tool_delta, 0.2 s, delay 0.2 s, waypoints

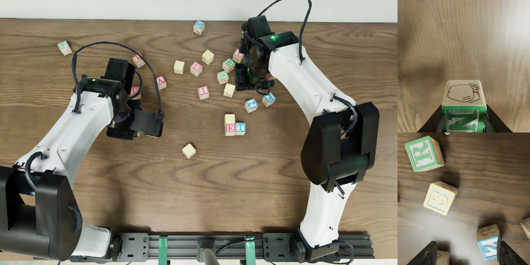R 154 694 388, -7 98 18, 99 5 9, 46. L -173 694 251, 1 100 9, -14 9 -99, 29. Camera 787, 2 95 32, 100 -2 0

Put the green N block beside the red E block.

R567536506500508492501 L566477493502499494490
